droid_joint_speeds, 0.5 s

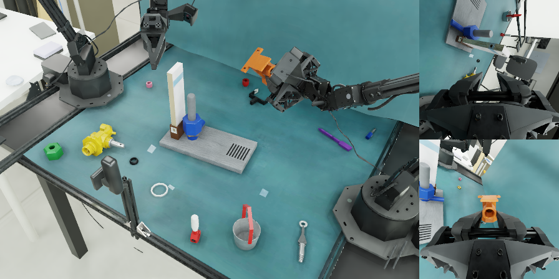R joints -14 -16 58 21 -34 -53, 141 -97 211, 44 88 -19, 74 -24 62, 34. L joints 33 -21 38 -52 78 8, -6 181 227, -63 -45 -64, -48 -42 77, 39. Camera -682 -439 796, 61 40 -69, 55 -84 0

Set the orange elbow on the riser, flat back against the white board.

[0.13, 0.24, -0.01, -0.07, -0.68, 0.08, 1.00, 0.25, 0.43, -0.10, -0.43, 0.15, 0.02, 0.28]
